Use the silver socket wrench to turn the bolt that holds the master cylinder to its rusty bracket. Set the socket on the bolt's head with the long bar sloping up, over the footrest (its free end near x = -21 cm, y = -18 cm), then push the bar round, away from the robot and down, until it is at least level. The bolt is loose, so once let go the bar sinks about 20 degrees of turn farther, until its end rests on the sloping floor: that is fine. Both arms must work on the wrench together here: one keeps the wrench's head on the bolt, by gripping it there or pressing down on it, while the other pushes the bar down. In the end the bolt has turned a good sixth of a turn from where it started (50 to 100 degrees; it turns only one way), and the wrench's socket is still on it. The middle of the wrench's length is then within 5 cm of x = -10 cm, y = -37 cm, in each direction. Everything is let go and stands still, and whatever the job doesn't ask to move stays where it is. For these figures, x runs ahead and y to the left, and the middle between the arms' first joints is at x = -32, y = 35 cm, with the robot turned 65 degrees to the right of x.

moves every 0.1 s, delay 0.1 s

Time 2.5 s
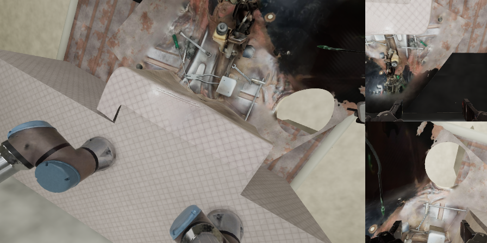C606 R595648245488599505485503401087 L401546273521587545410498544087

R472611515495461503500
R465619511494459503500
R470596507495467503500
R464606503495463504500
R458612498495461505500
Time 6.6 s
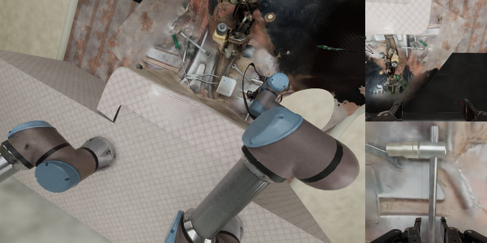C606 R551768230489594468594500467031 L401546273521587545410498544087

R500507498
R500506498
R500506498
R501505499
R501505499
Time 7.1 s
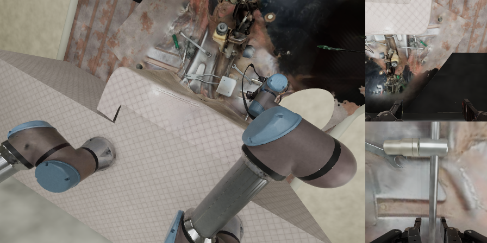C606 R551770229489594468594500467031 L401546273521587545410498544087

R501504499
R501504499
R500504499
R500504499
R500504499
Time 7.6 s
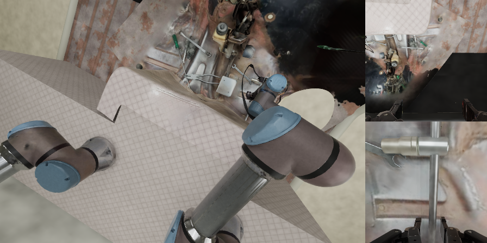C606 R551771229489594468594500467031 L401546273521587545410498544087

R500504499
R501504499
R501504499
R501503499500500500468
R501502499500500500468
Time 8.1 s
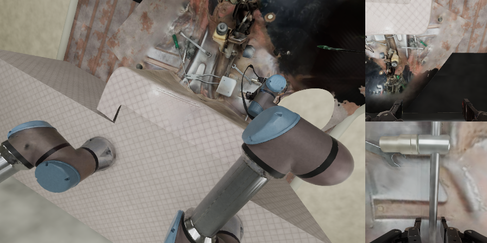C606 R551772228489594468594500467031 L401546273521587545410498544087

R501501500500500500468
hold
R501501500500500500485
R501501500500500500488
R501501500500500500488
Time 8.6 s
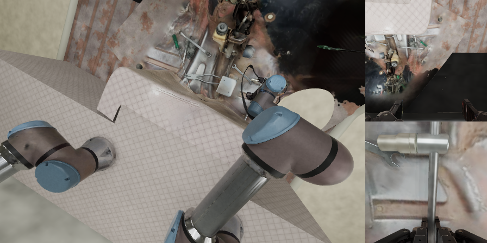C606 R551772228489594468595500467012 L401546273521587545410498544087

R501495503501500500488
R502490505502500499490
R503485507504500499490
R505482512505500498490
R506481516507500498490
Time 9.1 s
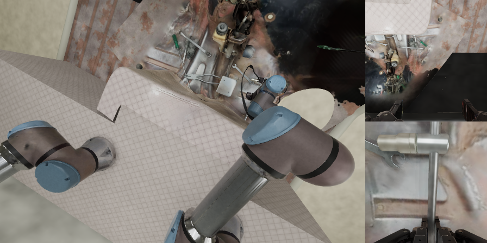C606 R551771228489594469595500468012 L401546273521587545410498544087

R507482518507500497490
R508482520508500497490
R508482521508500497490
R508482522508500497490
R506485518507500498490
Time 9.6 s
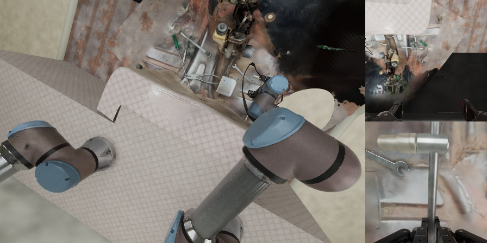C606 R552766233492596475595500468012 L401546273521587545410498544087

R506485518506500498490
R506485518506500498490
R507484519506500498490
R507483521506500498490
R507482521506500498490
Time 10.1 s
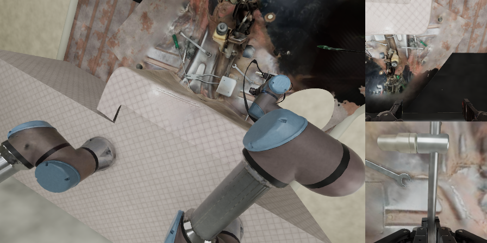C606 R554762238494598481595500468012 L401546273521587545410498544087

R507482521506500498490
R507482521506500498490
R507483519505500498490
R506481516505500499490
R505479513505500499490
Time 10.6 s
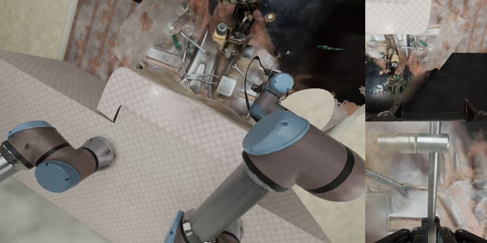C606 R556758243495599486595500468012 L401546273521587545410498544087

R504476511505500499490
R504475509505500498490
R504474508505500498490
R504473508505500498490
R503473508505500498490
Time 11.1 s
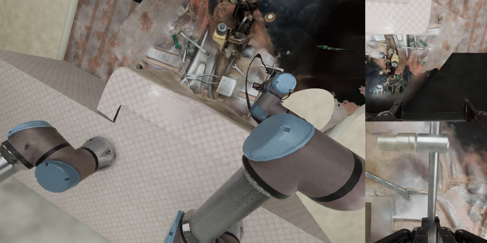C606 R557751246497600491595500468012 L401546273521587545410498544087

R503476507504500499490
R503482505503500499490
R502488504
R502493503
R502495503
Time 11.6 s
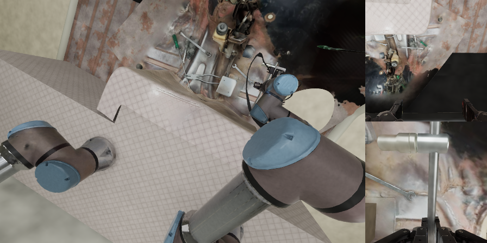C606 R557746247498600494595500468012 L401546273521587545410498544087

R502497503
R502497502
R502497502
R502497502
R502497502
R502498502
R502498502
R501498502
R501499502
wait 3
R501497503501499499490
R502490510502493496490
R503478521504485492490
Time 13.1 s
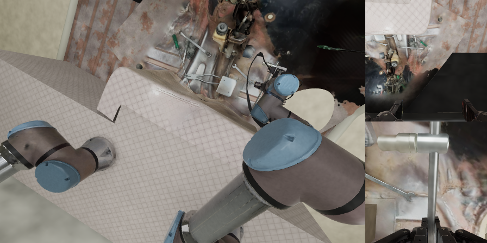C606 R558745248498600495595500468012 L401546273521587545410498544087

R503464535506475487490
R503448547508465482490
R501433559509457477490
R497418567509452473490
R492405572509448469490
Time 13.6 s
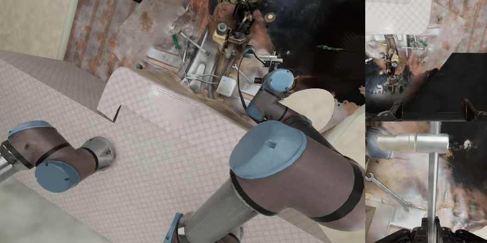C606 R559733259513599503599487494012 L401546273521587545410498544087

R485395573508447466490
R479389570507449465490
R482414552505462473490
R478414547504465473490
R476417541503469474490
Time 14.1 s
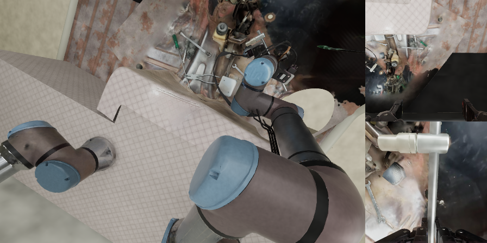C606 R555704279537590524580456540012 L401546273521587545410498544087

R475418537503471474490
R475425531503474477490
R480441523502480482490
R486461514501487488490
R491477508501493493490
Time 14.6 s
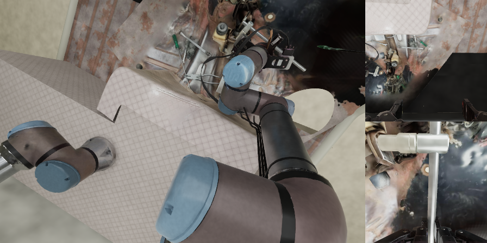C606 R549682290549578539553438558012 L401546273521587545410498544087

R495488504500496496490
R497494502
R498497501
R499498500
hold
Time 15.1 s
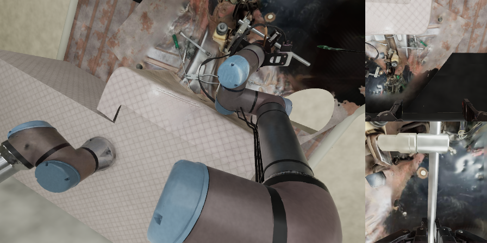C606 R547678291550576541548436560012 L401546273521587545410498544087

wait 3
L502500501
L507499505499503502500
L517497510498506504500
L528496517497509506500
L542495524496513508500
L555497531495517510500
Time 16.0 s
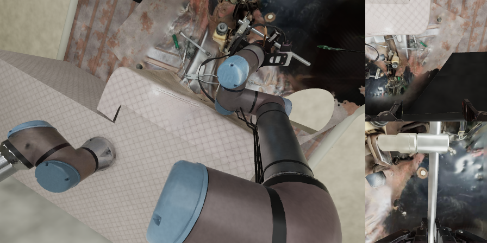C606 R547678291550576541547436560012 L405546275520588543412496548087

L568500538493521513500
L581506544492525514500
L594513549491529516500
L605523553490532517500
L615535555488534517500
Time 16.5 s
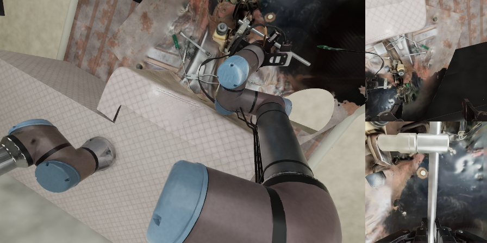C606 R547678291550576541547436560012 L425546287516593533426489566087

L591531543491527513500
L597542542490528513500
L603555541489530513500
L583547532491524511500
L593562532490527512500
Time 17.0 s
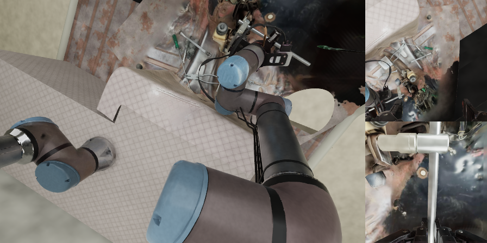C606 R547678291550576541547436560012 L456557301510598519452488587087

L600577531488529512500
L580565524490524510500
L589581523489527510500
L593596519487529510500
L574580514490523508500
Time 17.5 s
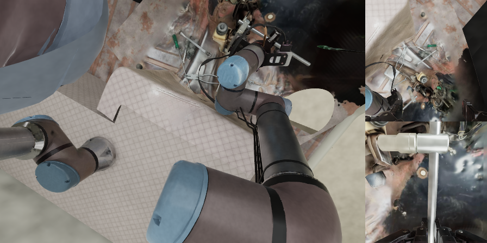C606 R547678291550576541547436560012 L482577309501600507478494597087

L579596511488526509500
L578609506487527509500
L562589503490522507500
L563602499488524507500
L560610494488525507500
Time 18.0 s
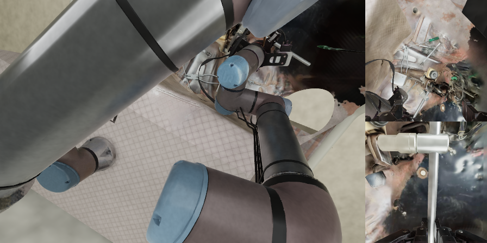C606 R547678291550576541547436560012 L506605312492600495505505600087

L547589494490519506500
L546598491489520506500
L542601487489520506500
L539606484488521505500
L534605482488520505500
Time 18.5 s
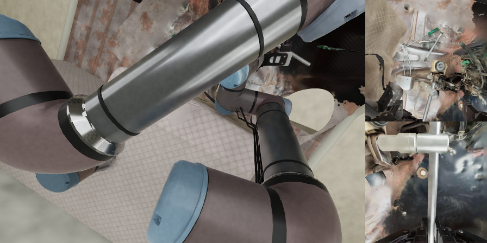C606 R547678291550576541547436560012 L521634310484598487526517595087

L528595482489518504500
L521579483491515503500
L514559487493511503500
L509538491496507502500
L505522495498504501500
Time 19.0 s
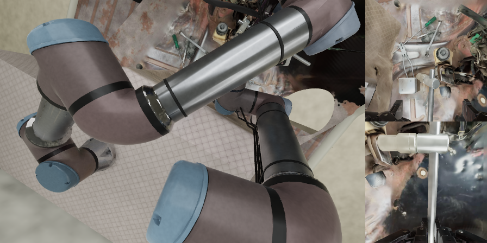C606 R547678291550576541547436560012 L529660305477595480541528587087

L503512497
L501506498
L501504499
L500502499
L500502499
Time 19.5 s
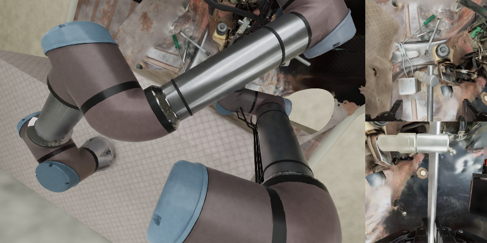C606 R547678291550576541547436560012 L530664304476595480543529586087

L500502499
hold
hold
L497506499500500500460
L495509498500500499460
L493512497501501499460
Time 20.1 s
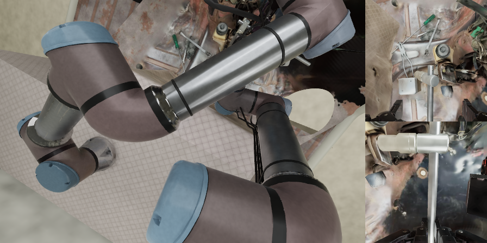C606 R547678291550576541547436560012 L529665304476595480543529586087

L493511497
L493510497501501498460
L494508498501501498467
L496508498501500499481
L497507499501500499484
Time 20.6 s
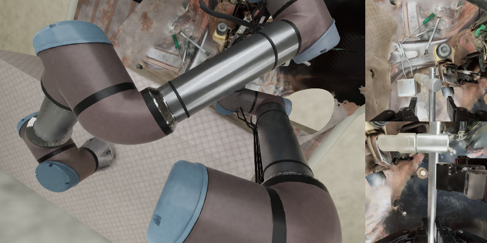C606 R547678291550576541547436560012 L527669303477595480544528585044

L497507499500500500489
L498507499
L498506499
L498507499
L498507498
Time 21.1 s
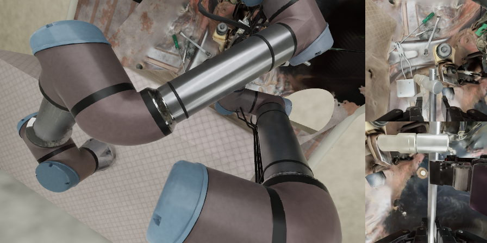C606 R547678291550576541547436560012 L527671303477595481544528585031

L498508498
L498507498
L498507498
L498506499
L498506499
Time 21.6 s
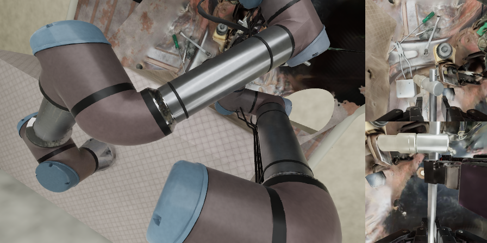C606 R547678291550576541547436560012 L526672302477595481544528585031

L498506499
L498506499
L499506499
L499506499
L499506499
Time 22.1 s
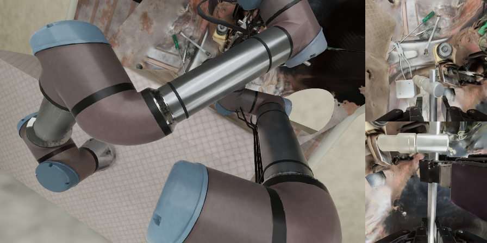C606 R547678291550576541547436560012 L526674302477595481544528585031

L499505499
L498505498
L498505498
L499504498500500500469
L499503499500500500469
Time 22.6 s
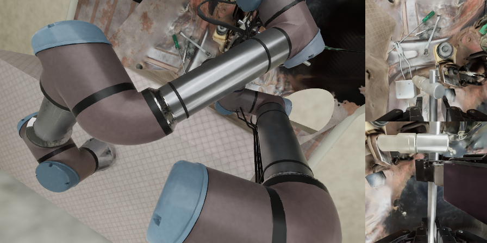C606 R547678291550576541547436560012 L525675302477595481544528585031

L500502499500500500469
hold
L500500500500500500478
L500500500500500500487
L500500500500500500487
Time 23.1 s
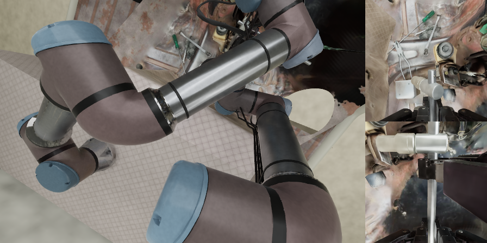C606 R547678291550576541547436560012 L525676302477595481544528585012

R500500500500500500523 L500500500500500500487
R500500500500500500523
R500500499501500501523
R499500498501499502523
R498500494503498506512
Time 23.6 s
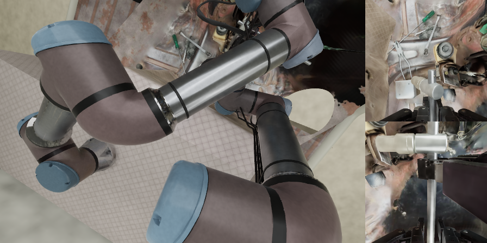C606 R547678291550576542547436560029 L525676302477595481544528585012

R497499490505496510500
R495497486507494515500
R493496483508492519500
R493496485507493517500
R491495484507492520500
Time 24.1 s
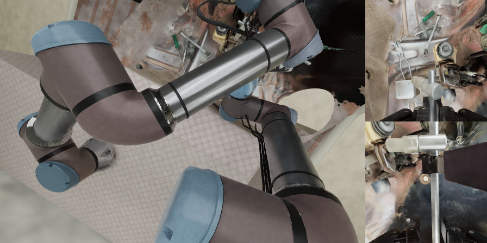C606 R546678288539578548552438559035 L525676302477595481544528585012

R489494483507491523500
R491495486506493519500
R489495486505492521500 L500501500500501499490
R488495486505491523500 L500502500500502498490
R485495485504490526500 L499505501500504495490
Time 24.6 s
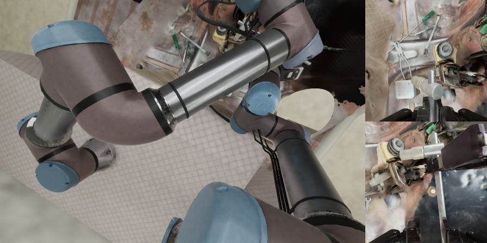C606 R543676284518581556559446560035 L525676302477595481544528585012

R483495485504490529500 L499507503500507492490
R482495485502489530500 L500507504500509490490
R481494486502490530500 L499509505500511489490
R480495487500490530500 L499510505500512488490
R480495488499490529500 L499510506500513487490
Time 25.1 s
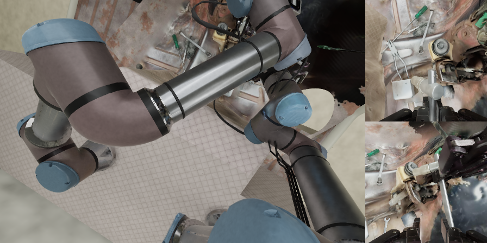C606 R538675280489580559566462565035 L525679302483597482552524582012

R479496489498491528500 L499511506500513487490
R480496490497491527500 L499511506500513486490
R480497492496492525465 L499511506500514486490
R480497492495493524465 L499512506500514486490
R481499493493494521465 L499512506500514486490
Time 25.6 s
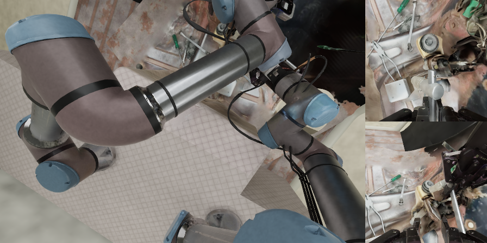C606 R532675277461574554567483572035 L524683304494598483566517573012

R481499493493495520490 L499512506499514485490
R481501493491496518481 L499512506499514485490
R481501493491497516500 L499512506499515485490
R481503494489499514500 L499512506500515485490
R482504494488500512500 L499513506500515485490
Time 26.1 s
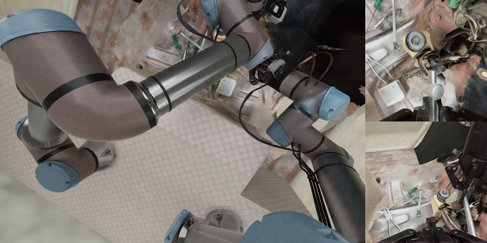C606 R526675274444568546565502576000 L524688305506598482578507563012

R486504495491501509500 L499510505500512488490
R485505496490502507500 L499511505500511489490
R486506496490503505500 L498512504500511489490
R487506496491503504500 L499511504500509490490
R488507496490504503500 L499511503500510490490
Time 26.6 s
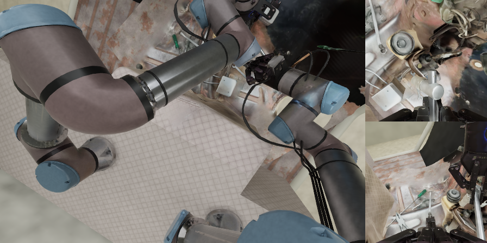C606 R522676273438567540565515574000 L524691307516597481585496552012

R489507496490505502500 L499511503499509491490
R489507496490505501500 L499510503499509491490
R490506497491505500500 L498509503499508492490
R491506497492505500500 L498508503500507493490
R492505498492505499500 L498507502500507494490
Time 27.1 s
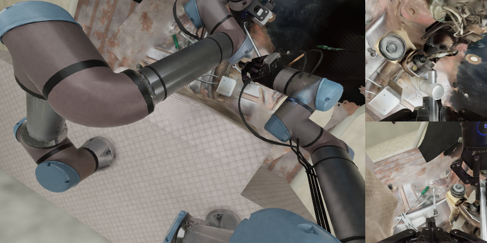C606 R519678272439570536568524569000 L524694308523595478589488544012

R492505498493505499500 L499507502500506494490
R493504498493505499500 L499507502500506494490
R493504498494505499500 L499506502500505495490
R494504498494504499500 L499506502500505495490
R495503498495503499500 L499504501500504496490
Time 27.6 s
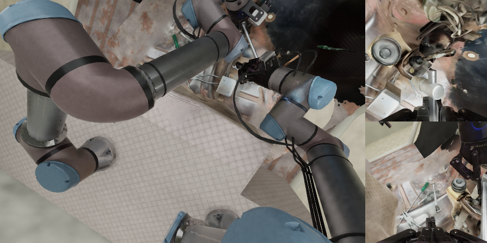C606 R517679272441573534572528564000 L523696308528593477591483538012

R496503499496503498500 L499504501499503497490
R496502499496503498500 L499504501499503497490
R496502499496504498500 L499504501499503497490
R496502499496504498500 L500503502500503497490
R496502499496504498500 L500502502500503497490
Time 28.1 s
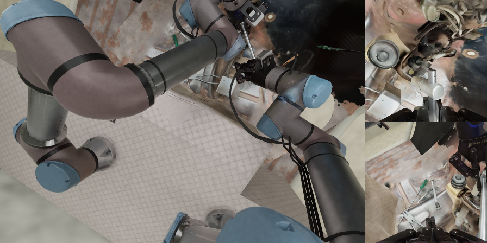C606 R515680271444576533575529560000 L523697309530592475592480535012

R496502499496504498500 L500502502500503497490
R496502499496504498500 L500502502500503497490
R497502499496504499500 L500502502500503497490
R497502499496503499500 L501503502500503497490
R497502498497503499500 L501503502500502497490
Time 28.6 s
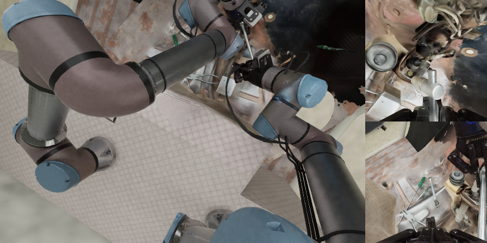C606 R514681271446578532578530555000 L523698309531591474592477532012

R496502498497503498500 L501503502500502497490
R497502499497503498500 L500502502500502497490
R497502499498502499500
R498501499
hold
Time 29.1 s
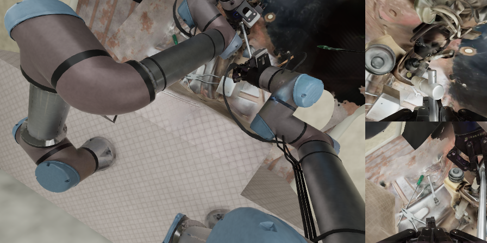C606 R514682271449580531580531552000 L523699309533590473592475530012

hold
hold
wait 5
L500501497503503500490
L500502495506506501490
L499503493509508501490
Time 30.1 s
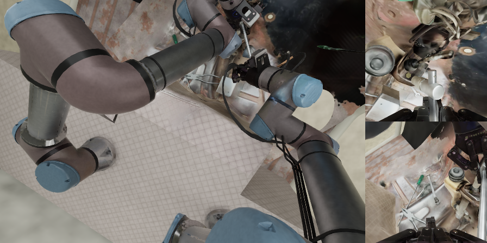C606 R513682271449580531580531552000 L523699309534590473592474529012

L499502491511510501490
L498502490513511501490
L497504489514511500490
L496505489514511500490
L496505489513510500490
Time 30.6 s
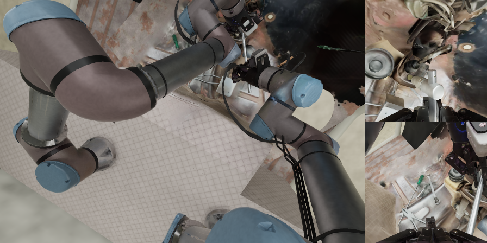C606 R513682271449580531580531552000 L522701307531593480595472516012

L496503491510508500490
L497504493507506500490
L497505494504504500490
L498505495502502500490
L498504496
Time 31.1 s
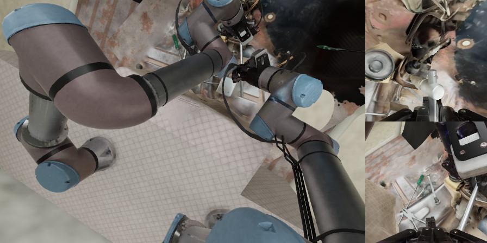C606 R513682271449580531580531552000 L521703304529595487596471506012

L498505497
L498506497
L498507497
L498507496
L498506496
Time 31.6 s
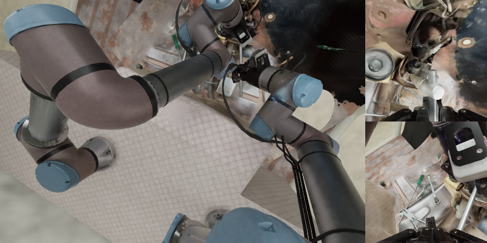C606 R513682271449580531580531552000 L521704304530595487595471506012

L498506496
L498506497
L498505497
L498504498
L498504499
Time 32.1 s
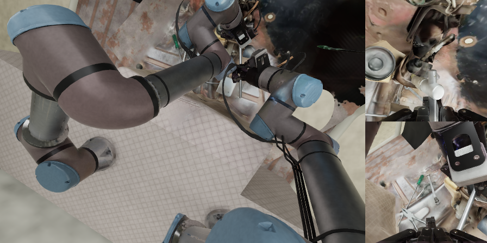C606 R513682271449580531580531552000 L521705303530595487595471506012

L498503500
L498503501
L499503502
L499502503
L499502503
